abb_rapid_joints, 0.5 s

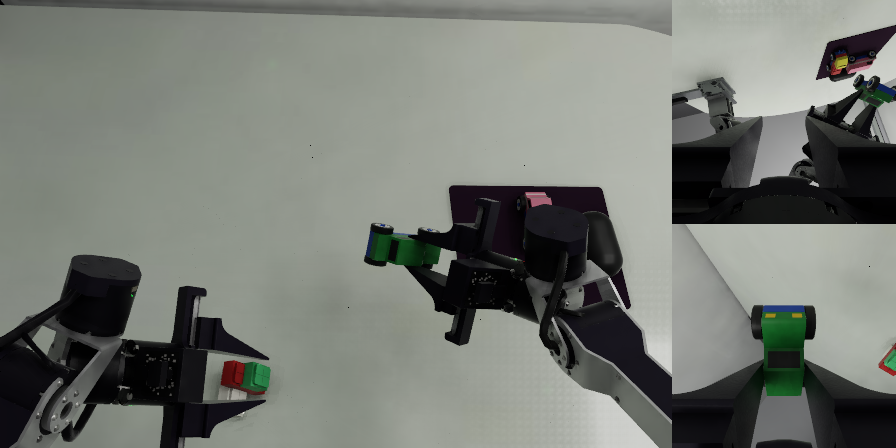R joints 19 84 48 2 -32 -62, 346 -68 197, 49 74 -47, -79 14 -60, 31. L joints -20 57 53 -53 43 64, 174 101 240, 14 -78 -61, 97 -1 23, 39. Camera 23 16 885, 46 2 -89, 5 -100 1
T_ROB_R: MoveAbsJ [19.3,83.6,47.9,2.2,-31.7,-62.0], vmax, fine, tool0;
T_ROB_R: g_MoveTo 31.1;
T_ROB_L: MoveAbsJ [-19.9,57.2,53.0,-52.8,43.3,63.6], vmax, fine, tool0;
T_ROB_L: g_MoveTo 39.0;

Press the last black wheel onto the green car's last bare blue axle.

T_ROB_R: MoveAbsJ [17.3,92.2,59.8,-9.0,-24.5,-47.1], vmax, fine, tool0;
T_ROB_R: g_MoveTo 16.7;
T_ROB_L: MoveAbsJ [-19.9,57.2,53.1,-52.7,43.3,63.6], vmax, fine, tool0;
T_ROB_L: g_MoveTo 39.4;
